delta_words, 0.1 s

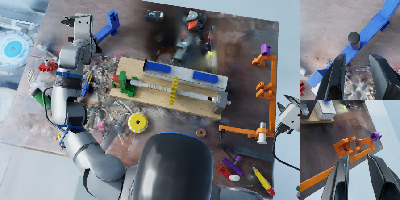R 354 702 226, -32 52 79, 49 -62 61, 23. L -188 762 447, -6 73 68, 99 10 -3, 29. Camera 859, 0 95 31, 100 0 0

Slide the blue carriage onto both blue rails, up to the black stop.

R right 0 tipaway 0 close 1 L left 4 down 3 away 3 tipright 3 open 1
